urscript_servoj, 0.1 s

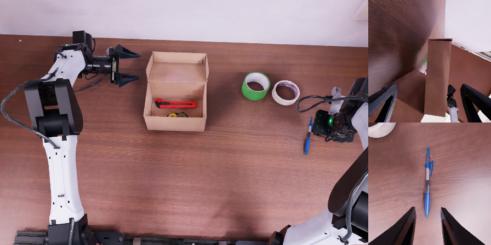R joints -27 102 69 -41 -4 -11, 346 -407 90, 27 -6 -96, -26 -97 -1, 33. L joints 8 155 130 -49 71 -40, 560 182 85, 24 -92 -30, 45 -17 88, 79. Camera -4 -18 802, 45 3 -89, 5 -100 0
servoj([-0.4738, 1.7740, 1.2023, -0.7167, -0.0627, -0.1864]) # right
rq_move(166) # right
servoj([0.1471, 2.7102, 2.2775, -0.8598, 1.2465, -0.6943]) # left
rq_move(39) # left

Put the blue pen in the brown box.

servoj([-0.4722, 1.7809, 1.1964, -0.7012, -0.0657, -0.1865]) # right
rq_move(168) # right
rq_move(37) # left
